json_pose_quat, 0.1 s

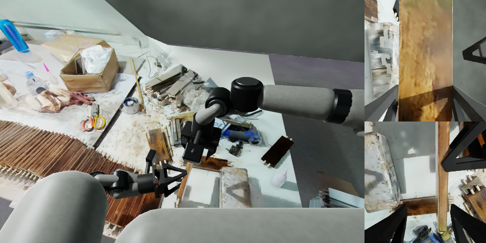R 372 13 215, -15 7 -99, 31 95 2, 51. L 335 60 144, 20 -98 -5, -2 -6 100, 59. Base. Camera 62 58 668, 70 0 -71, 0 -100 -1
{"right": {"position": [0.372, 0.013, 0.215], "rotation": [0.081, -0.158, -0.984, -0.021], "gripper": 0.051}, "left": {"position": [0.335, 0.060, 0.144], "rotation": [0.683, 0.723, 0.060, 0.080], "gripper": 0.059}, "base": [0.000, 0.000, 0.000]}

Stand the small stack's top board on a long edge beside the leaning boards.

{"right": {"position": [0.373, 0.020, 0.219], "rotation": [0.078, -0.156, -0.984, -0.023], "gripper": 0.050}, "left": {"position": [0.332, 0.058, 0.145], "rotation": [0.691, 0.717, 0.061, 0.076], "gripper": 0.048}}
